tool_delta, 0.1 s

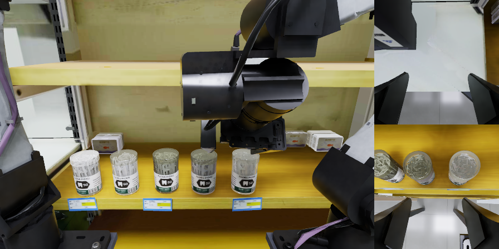R 80 157 361, -6 52 85, 100 7 3, 76. L -500 68 436, 0 56 83, 100 0 0, 87. Camera 298, 0 30 95, 100 1 0

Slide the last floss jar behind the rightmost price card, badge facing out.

R504515498494499492501
